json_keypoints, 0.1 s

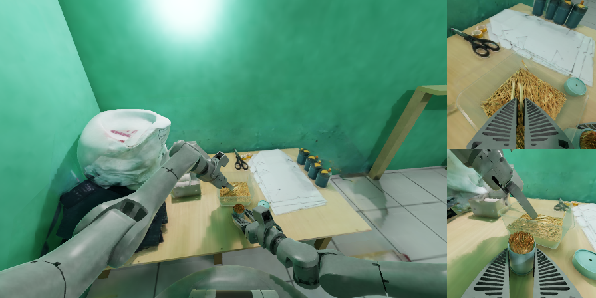R 533 -43 30, 79 42 -44, 47 -88 0, 48. L 668 -9 54, 36 -48 -80, -74 -67 7, 12. Base. Camera 37 27 678, 84 0 -54, 0 -100 0
{"right": {"points": [438.2, -93.8, 83.1, 517.3, -13.0, 30.5, 549.3, -73.4, 30.2]}, "left": {"points": [624.7, 49.3, 150.0, 656.0, -19.4, 55.4, 679.8, 2.0, 53.1]}, "base": [0.0, 0.0, 0.000]}

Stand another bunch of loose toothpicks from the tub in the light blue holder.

{"right": {"points": [438.4, -93.8, 83.3, 518.2, -14.1, 30.6, 548.9, -72.2, 30.4]}, "left": {"points": [627.2, 46.0, 144.7, 658.5, -22.7, 50.1, 682.0, -1.6, 47.8]}, "base": [-0.1, 0.0, 0.000]}
